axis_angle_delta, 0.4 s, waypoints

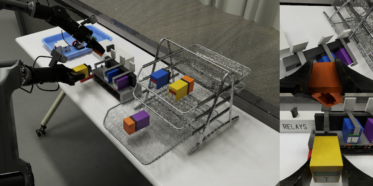R 384 97 91, 94 2 -33, 3 -100 2, 36. L 492 89 164, 53 -58 -62, -42 -81 40, 36. Camera 4 -789 704, 49 63 -61, 79 -61 1

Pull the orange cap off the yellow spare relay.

right position: 0.8 -0.1 -0.7; rotation: -0.93 -0.33 0.18 0.2; gripper: 2.0
left position: 3.8 0.0 -0.8; rotation: 0.13 -0.84 0.53 3.0; gripper: 2.0
